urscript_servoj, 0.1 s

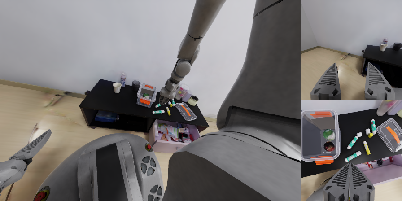R joints 97 9 148 -123 -161 -28 12, 373 -420 430, 10 -11 -99, -62 -78 2, 0. L joints 128 -3 -7 -163 -4 17 -5, 327 259 433, 92 1 -39, 1 -100 0, 119. Base. Head -31 47. Camera 45 -7 873, 56 -50 -66, -43 -86 28
servoj([1.6848, 0.1529, 2.5873, -2.1407, -2.8076, -0.4826, 0.2042]) # right
rq_move(255) # right
servoj([2.2426, -0.0561, -0.1275, -2.8424, -0.0767, 0.2993, -0.0875]) # left
rq_move(3) # left
set_base([0.000, 0.000, 0.0000])
set_head([-0.5493, 0.8288])

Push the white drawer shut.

servoj([1.7118, 0.1307, 2.5853, -2.2031, -2.8276, -0.4214, 0.1967]) # right
set_base([0.000, 0.000, -0.0004])
set_head([-0.5474, 0.8264])
